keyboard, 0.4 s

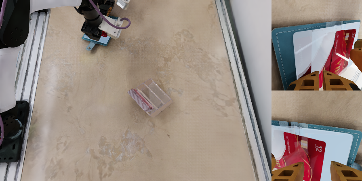R -138 722 608, 3 97 23, -30 23 -93, 30. L -128 731 692, -18 72 -67, -20 -69 -70, 0. Camera 753, 1 90 44, 100 -1 0

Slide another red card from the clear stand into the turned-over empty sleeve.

R> d1 f1 L> s1
